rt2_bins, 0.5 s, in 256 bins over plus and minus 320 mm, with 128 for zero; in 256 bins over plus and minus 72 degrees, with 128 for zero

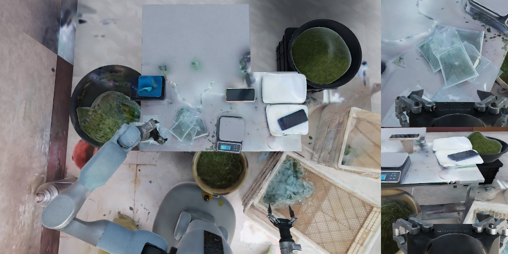R 297 -336 133, 78 20 -59, 26 -97 1, 104. L 451 388 139, 27 -29 -92, -65 -76 5, 102. Camera 420 199 1253, 9 5 -99, 35 -94 -1

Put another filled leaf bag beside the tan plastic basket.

0 128 128 128 128 128 128 0 134 107 120 131 123 171 0
